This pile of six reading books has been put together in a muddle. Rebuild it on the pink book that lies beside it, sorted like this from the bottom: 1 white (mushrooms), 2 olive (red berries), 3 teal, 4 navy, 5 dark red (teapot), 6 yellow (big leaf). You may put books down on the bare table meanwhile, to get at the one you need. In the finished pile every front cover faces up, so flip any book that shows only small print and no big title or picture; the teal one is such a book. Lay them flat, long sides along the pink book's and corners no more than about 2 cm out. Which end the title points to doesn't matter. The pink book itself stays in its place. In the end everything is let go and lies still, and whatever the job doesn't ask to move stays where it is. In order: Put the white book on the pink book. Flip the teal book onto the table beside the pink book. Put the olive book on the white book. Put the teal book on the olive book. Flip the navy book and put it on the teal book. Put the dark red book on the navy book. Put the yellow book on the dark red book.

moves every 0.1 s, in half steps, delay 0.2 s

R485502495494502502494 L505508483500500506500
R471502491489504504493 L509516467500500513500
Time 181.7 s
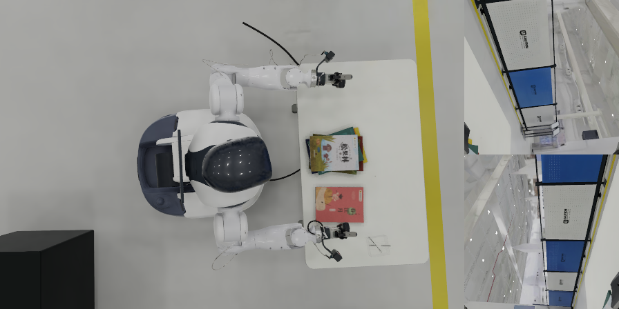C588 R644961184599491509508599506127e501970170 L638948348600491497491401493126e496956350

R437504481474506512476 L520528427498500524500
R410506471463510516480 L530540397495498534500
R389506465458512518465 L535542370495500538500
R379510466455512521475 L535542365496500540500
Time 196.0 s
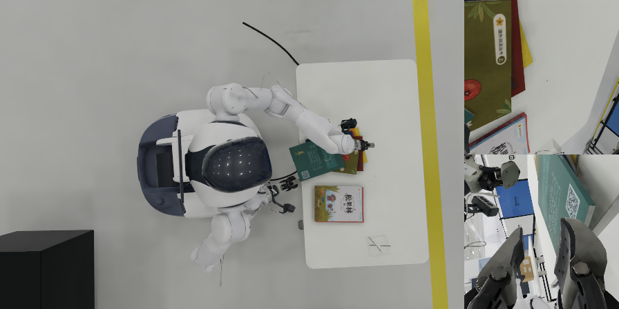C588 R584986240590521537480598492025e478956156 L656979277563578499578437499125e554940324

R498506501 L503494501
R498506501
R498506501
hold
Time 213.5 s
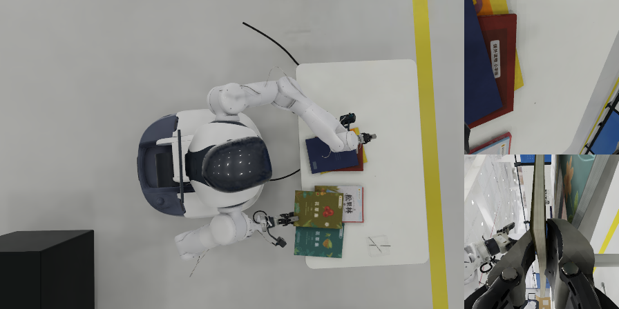C588 R588993195599500516499600503007e462953168 L657980286558580512579441516125e560931330

R597486515499496509495
R596486518498496507495
R573490511498496505495
R548492510499498503495
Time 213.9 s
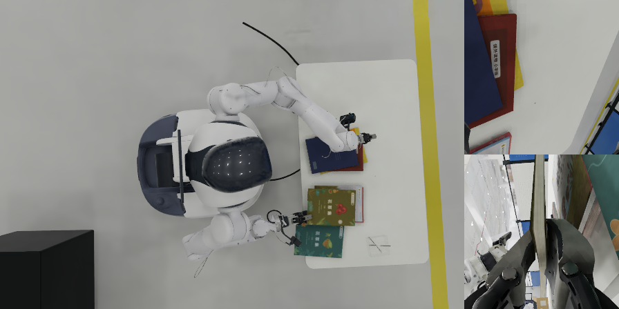C588 R605991198598509518491600501007e470958167 L657980286558580512579441516125e560931330

R523498504
R507498502
hold
hold
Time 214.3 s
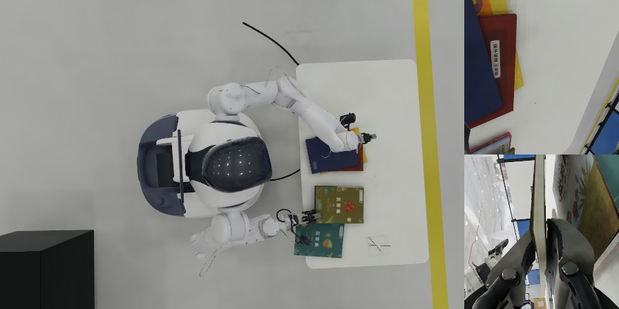C588 R611990199598510519490599500007e476962167 L657980286558580512579441516125e560931330

R503506503500500506495
R505512507500500511495
R505502507500502511514
R503492503500502511500
R504484500498506522523
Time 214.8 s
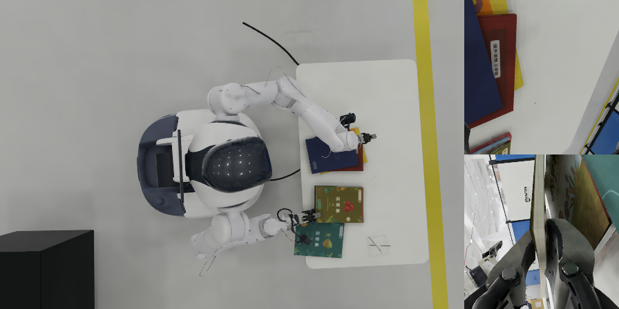C588 R612992200597516518483599500008e476962167 L657980286558580512579441516125e560931330

R506480498497510531514
R511474500497512533528
R513482501496514536522
R518490502496514536534
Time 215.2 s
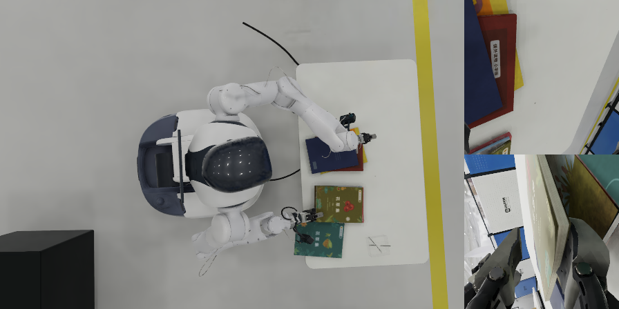C588 R612991199592538511462592499038e479964170 L657980286558580512579441516125e560931330

R519496506496512536523
R527496503496512536534
R535492502498512535523e616514485
R511488502499508522517e579492437
